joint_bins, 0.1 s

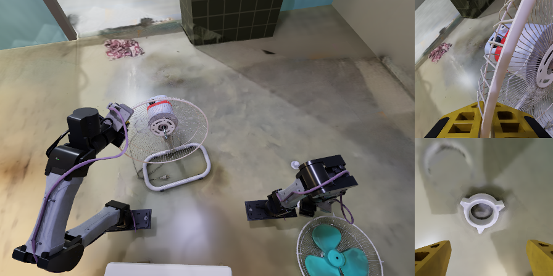R joints -81 94 23 -19 1 28, 23 -484 58, -2 -1 -100, -95 33 2, 70. L joints -19 55 77 -54 -3 28, 264 227 484, 82 -24 -52, -49 -77 -42, 4. Camera -165 -34 1088, 49 -3 -87, -7 -100 -1

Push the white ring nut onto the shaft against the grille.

128 137 126 140 129 129 189 128 128 128 128 128 128 0
